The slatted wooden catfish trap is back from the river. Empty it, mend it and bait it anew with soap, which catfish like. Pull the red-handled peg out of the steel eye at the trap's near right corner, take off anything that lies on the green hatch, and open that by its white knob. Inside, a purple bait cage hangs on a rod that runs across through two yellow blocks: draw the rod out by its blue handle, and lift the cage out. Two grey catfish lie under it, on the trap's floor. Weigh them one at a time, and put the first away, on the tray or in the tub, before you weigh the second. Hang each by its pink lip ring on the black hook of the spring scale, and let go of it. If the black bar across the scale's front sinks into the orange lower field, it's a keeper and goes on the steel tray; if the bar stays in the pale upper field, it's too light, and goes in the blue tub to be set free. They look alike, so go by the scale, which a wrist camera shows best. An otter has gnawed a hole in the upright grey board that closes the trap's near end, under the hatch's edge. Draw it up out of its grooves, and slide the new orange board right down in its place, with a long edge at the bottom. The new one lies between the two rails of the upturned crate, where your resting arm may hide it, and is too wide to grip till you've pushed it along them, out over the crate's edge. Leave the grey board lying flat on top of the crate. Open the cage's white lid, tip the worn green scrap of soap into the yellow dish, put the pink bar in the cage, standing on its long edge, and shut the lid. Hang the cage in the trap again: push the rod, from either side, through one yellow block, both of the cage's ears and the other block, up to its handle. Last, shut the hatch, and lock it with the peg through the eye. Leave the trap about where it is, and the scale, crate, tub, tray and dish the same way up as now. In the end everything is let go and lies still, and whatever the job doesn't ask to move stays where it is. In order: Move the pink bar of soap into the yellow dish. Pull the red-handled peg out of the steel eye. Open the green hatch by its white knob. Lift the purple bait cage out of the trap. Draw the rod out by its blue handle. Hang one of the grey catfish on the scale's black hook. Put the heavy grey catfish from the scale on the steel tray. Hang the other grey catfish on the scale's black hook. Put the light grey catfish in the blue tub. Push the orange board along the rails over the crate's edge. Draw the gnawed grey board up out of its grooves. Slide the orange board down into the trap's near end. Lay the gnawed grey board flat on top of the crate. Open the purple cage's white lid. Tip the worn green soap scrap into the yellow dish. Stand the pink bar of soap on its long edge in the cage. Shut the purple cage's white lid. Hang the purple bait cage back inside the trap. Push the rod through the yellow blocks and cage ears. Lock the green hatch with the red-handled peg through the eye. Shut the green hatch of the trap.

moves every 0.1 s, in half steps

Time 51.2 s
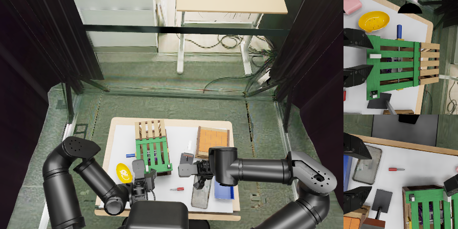C562 R528773306483598499492500600062e606671279 L469777316495586550599499511037e406686309

L491544529
L493528517e517490507
L497524514e522484509
L498512512502502501494
L497504507500500500494
